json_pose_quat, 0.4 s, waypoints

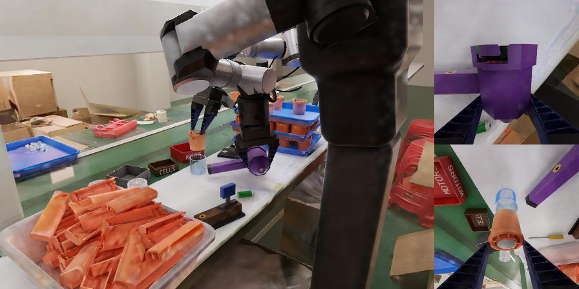R 426 48 150, 11 31 -95, -95 31 -1, 53. L 230 -14 59, 2 -26 -97, -75 -65 15, 68. Camera -192 761 439, 57 -75 -34, -80 -60 -1
{"right": {"position": [0.426, 0.048, 0.150], "rotation": [0.136, -0.579, 0.798, 0.094], "gripper": 0.053}, "left": {"position": [0.230, -0.014, 0.059], "rotation": [0.114, 0.905, -0.404, 0.063], "gripper": 0.068}}

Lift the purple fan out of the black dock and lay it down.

{"right": {"position": [0.427, 0.054, 0.134], "rotation": [0.140, -0.571, 0.803, 0.098], "gripper": 0.012}, "left": {"position": [0.231, -0.016, 0.060], "rotation": [0.115, 0.904, -0.407, 0.066], "gripper": 0.027}}
